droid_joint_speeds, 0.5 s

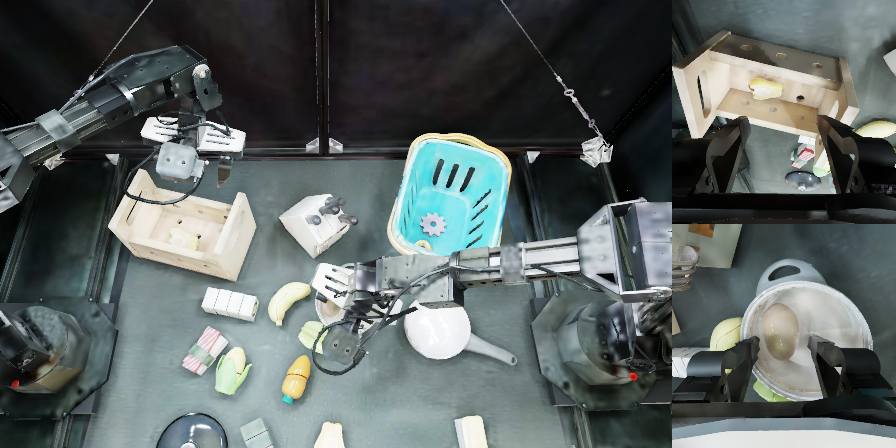R joints -9 15 20 -7 35 -71, 84 -25 43, 12 30 -95, -36 -87 -33, 48. L joints 47 15 -5 -3 98 140, 265 214 170, -25 17 -95, -9 -98 -15, 62. Camera -160 -5 850, 44 -2 -90, -1 -100 1

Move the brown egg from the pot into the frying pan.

[0.00, 0.01, 0.00, 0.00, -0.01, 0.00, 0.23, 0.00, 0.00, 0.00, 0.00, 0.00, 0.00, 0.00]
